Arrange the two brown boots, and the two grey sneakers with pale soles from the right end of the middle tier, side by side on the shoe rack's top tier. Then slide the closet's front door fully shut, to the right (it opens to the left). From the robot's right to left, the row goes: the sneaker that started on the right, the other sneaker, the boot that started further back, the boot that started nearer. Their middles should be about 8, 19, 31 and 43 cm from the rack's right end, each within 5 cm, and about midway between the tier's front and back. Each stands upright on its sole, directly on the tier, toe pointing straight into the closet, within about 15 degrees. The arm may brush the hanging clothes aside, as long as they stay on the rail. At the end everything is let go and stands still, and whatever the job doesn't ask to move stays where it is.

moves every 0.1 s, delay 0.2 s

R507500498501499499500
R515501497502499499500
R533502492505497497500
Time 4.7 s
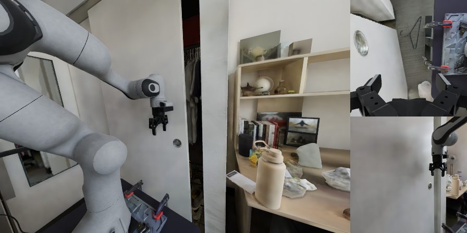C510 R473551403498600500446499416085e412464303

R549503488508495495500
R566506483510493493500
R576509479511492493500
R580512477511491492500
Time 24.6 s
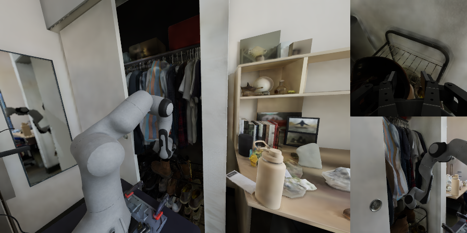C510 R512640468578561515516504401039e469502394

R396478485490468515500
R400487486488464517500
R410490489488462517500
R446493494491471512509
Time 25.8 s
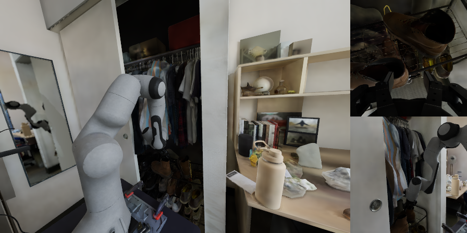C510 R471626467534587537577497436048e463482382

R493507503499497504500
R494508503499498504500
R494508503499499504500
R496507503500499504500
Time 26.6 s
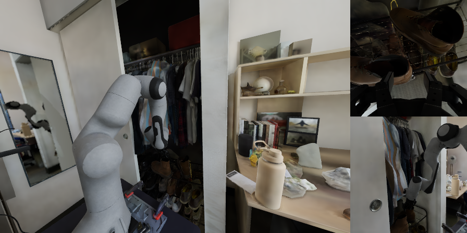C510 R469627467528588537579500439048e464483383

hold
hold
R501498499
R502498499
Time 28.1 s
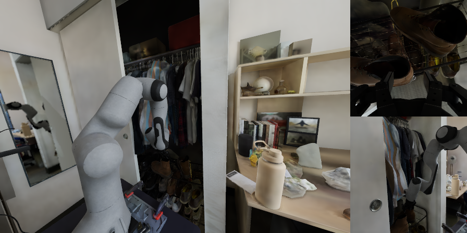C510 R472633470529588537578500438048e467490387

R509553519
R506538516
R505527513
R504518511
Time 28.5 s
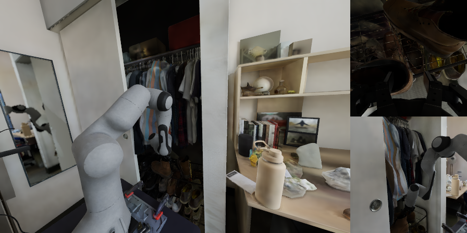C510 R474646473528589536577501437048e471499391

R503513509
R501507506
R500503504
R500502503
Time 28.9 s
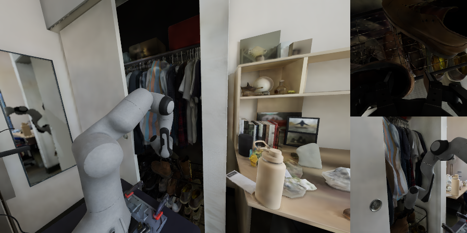C510 R475649475528589536577501437048e472503393

R500502502
R500502502
R500502502
R501502502500501498460
R501502502500501498460
R501502502500501498460
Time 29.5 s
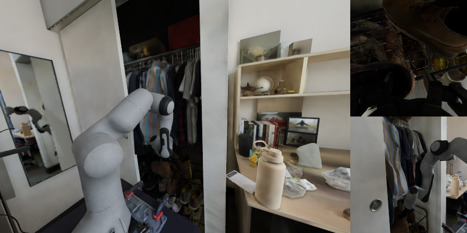C510 R475649475528589536577501437044e472503393

R500502502500500499466
R502502501500501499476
R504502500500501500483
R504502500500501500483
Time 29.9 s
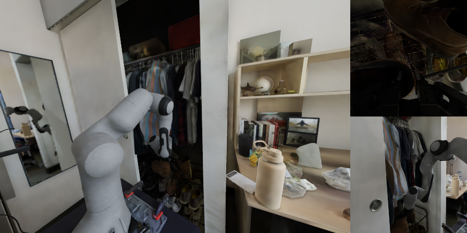C510 R474649476529588537578500437017e471503394

R504502499500501500483
R504502499
R504502499
R504502499
R504502499
R504502499
R504502499
R504502499
R504502499
R504502499
R504502499
R504502499
R504502499
R504502499
R504502499
R504502499
R504502499
R504502499
R504502499
R504502499
R501487500503503502490
R498473501505505505490
R492469504507515505490
R485466508508523505490
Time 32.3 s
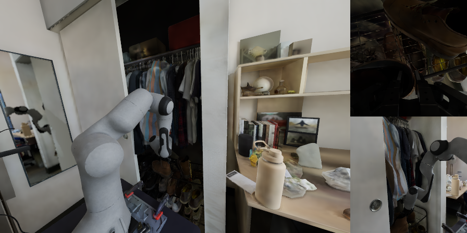C510 R474649476530588537576502435017e471503394

R476468511507531504490
R469472512506537503490
R466475512505539502490
R466478513505539502490
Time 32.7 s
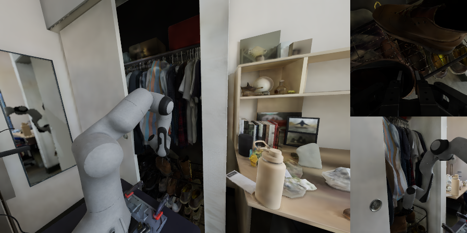C510 R473647478537587532554508416017e470503394

R469480515505537501490
R474481518505536501490
R478485521505535501490
R479489522504534501490
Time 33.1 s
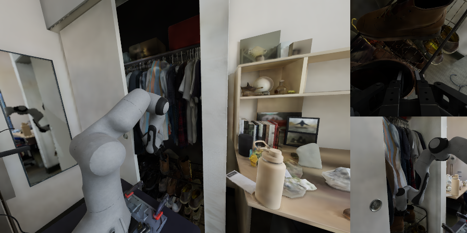C510 R465645480547587517517510402017e463503398

R480493521503530502490
R480496520502527502490
R483502516501518502490
R486506512499510502490
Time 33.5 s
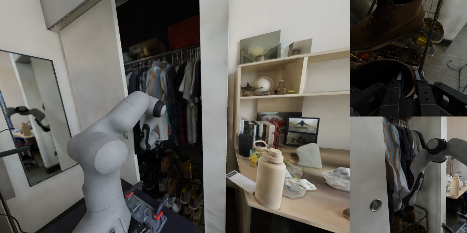C510 R461645483550587500482511402017e458508403

R488508508498505503490
R490508506497502503490
R491501507498500502490
R492496507
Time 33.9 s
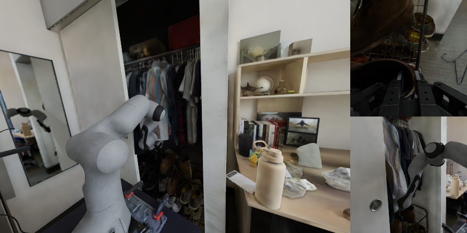C510 R460650483549587495475509404017e457512405

R492496506
R492496506
R492496505
R492496505
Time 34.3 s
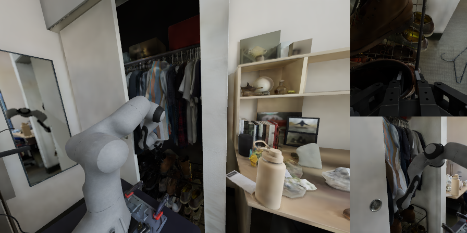C510 R460650483549587494474508404017e457513405

R492496505
R492496504
R493496504
R495496503
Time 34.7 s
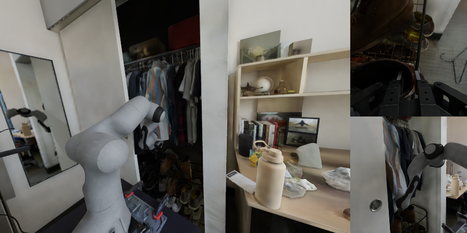C510 R459650484548587494475507403017e457513406

R498496502
R502496502
R505496502
R505496501
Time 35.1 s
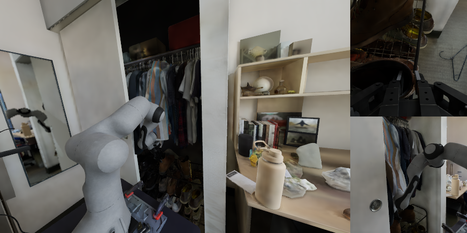C510 R456650484547588494475506403017e456514406

R505497501
R504497500
R504498499
R503498499
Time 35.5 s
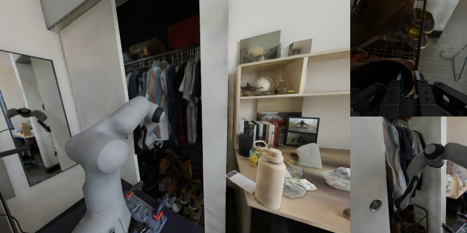C510 R457649485547588494475507403017e456514406

R502498499
R502498499
R501498499
R501498499
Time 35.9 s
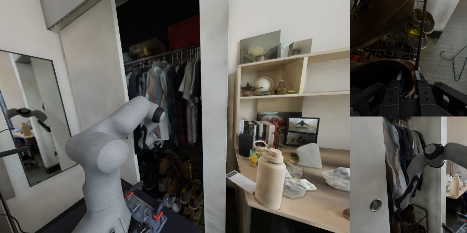C510 R458649485547588494475507403017e457513406

R500498499
R500498499
hold
hold
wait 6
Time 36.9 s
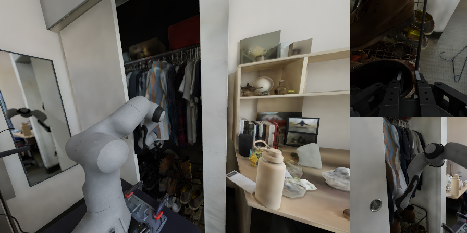C510 R458649484547588494475506403017e457513406

hold
hold
R500501501501500500522
R500501501501501500522
R500500501501501500522
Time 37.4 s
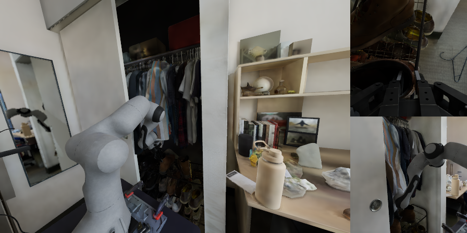C510 R458648485548588495476507403022e456512405

R498503498499501501513
R497509494
R496512492
R497511493
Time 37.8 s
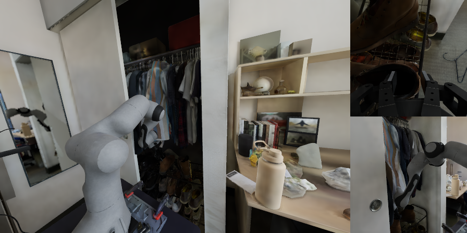C510 R458646486548587496476509403039e456511405

R497509496
R497507499
R498505501
R499503503
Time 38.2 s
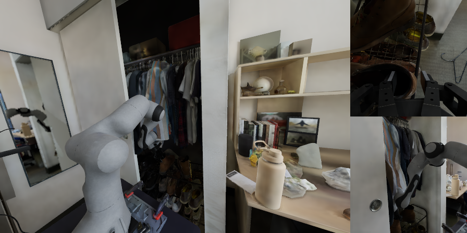C510 R458648484548587495476507403039e456512405

R500502504
R500501505
R500500504
R500477498500497499500
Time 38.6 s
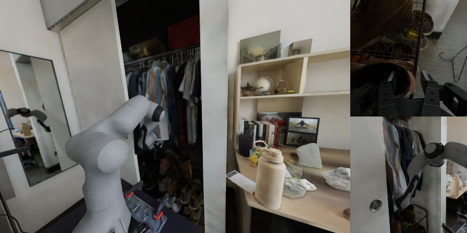C510 R458649484547588494475507403039e456512405

R500454492499494497500
R513445470497483491500
R527440446495473485500
R550453422493463479500
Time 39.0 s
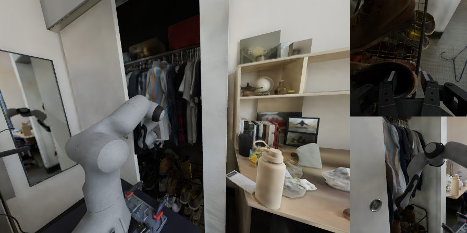C510 R458644485548587496478508403039e456508404

R567470407492456476500
R581481416494456478509
R586485432497459481509
R563486461499473490506
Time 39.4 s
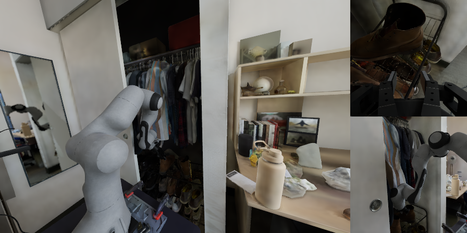C510 R474636469565574515519503402042e456495396

R537486485501486496500
R532485500503486497500
R539485507504481494500
R542488504504481494500
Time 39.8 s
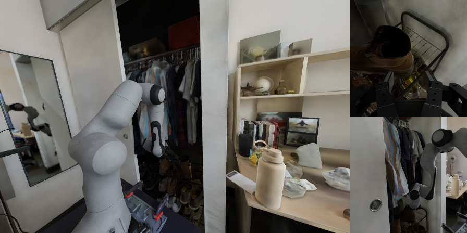C510 R492636461566569528540500408048e461490391

R542492498503485495500
R527494496501491498500
R512495498501494499500
R501496501501496500500
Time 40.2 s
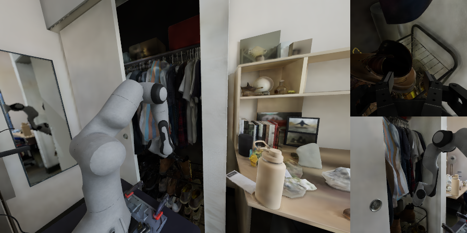C510 R505634462565565540554499416048e464489389

R497496502501497500500
R497496501501497500500
R498496501501497500500
R498496501
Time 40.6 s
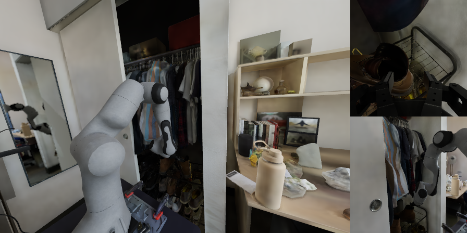C510 R505634462564565541555499416048e466489388

R499496499
R500496499
R500497498
R500497498
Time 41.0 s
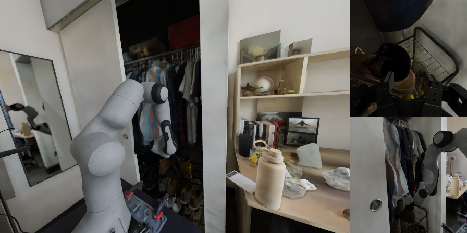C510 R505633462563565543557500418048e466489388

R500497497
R500498497
R500499496
R500500497
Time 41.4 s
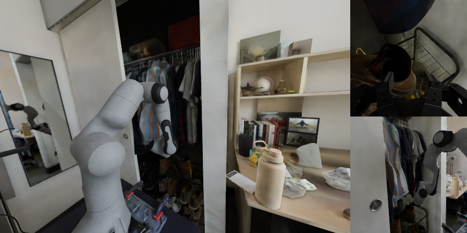C510 R505633463563565543557500418048e465489388

R500500497
R501500498
hold
hold
